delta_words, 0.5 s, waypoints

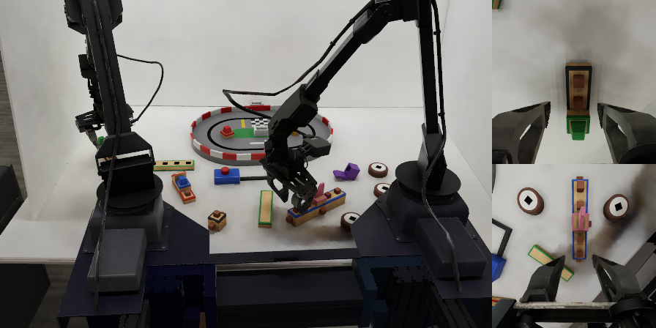R 108 652 843, 21 97 14, 56 0 -83, 55. L -385 663 1125, -11 97 20, -85 1 -53, 53. Camera 713, 0 55 84, 100 0 0

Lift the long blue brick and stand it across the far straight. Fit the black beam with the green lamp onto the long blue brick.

R right 3 down 8 tipaway 0 open 1 L left 8 down 3 away 9 tipaway 1 ccw 1 tipleft 1 open 1
